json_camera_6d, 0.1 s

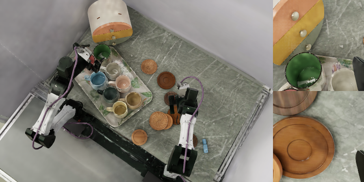R 252 84 1380, 0 -21 98, 99 -14 -3, 92. L -199 -186 1199, 61 -70 36, 76 65 -4, 92. Camera 1439, 0 -26 -96
{"right": {"position": [0.252, 0.084, 1.380], "rotation": [-0.143, -0.968, -0.205, 0.990, -0.139, -0.033], "gripper": 0.092}, "left": {"position": [-0.199, -0.186, 1.199], "rotation": [0.204, -0.297, -0.933, 0.763, 0.645, -0.039], "gripper": 0.092}}

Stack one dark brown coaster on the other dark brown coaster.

{"right": {"position": [0.238, 0.078, 1.399], "rotation": [-0.215, -0.971, -0.108, 0.976, -0.217, 0.008], "gripper": 0.092}, "left": {"position": [-0.199, -0.186, 1.199], "rotation": [0.204, -0.297, -0.933, 0.763, 0.645, -0.039], "gripper": 0.092}}
